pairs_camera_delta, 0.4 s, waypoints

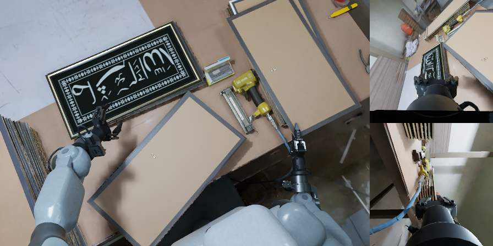R 433 14 1314, -1 -97 23, 0 -23 -97, 23. L -246 -34 1204, 30 -55 78, 32 83 46, 89. Camera 1363, 0 -23 -97

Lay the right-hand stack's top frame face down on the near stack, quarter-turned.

R: position x=+0 y=-2 z=+0 rotation rx=+0.1 ry=+0.0 rz=+0.0 grip=-23 | L: position x=+0 y=+0 z=+0 rotation rx=-0.1 ry=+0.0 rz=-0.1 grip=+1
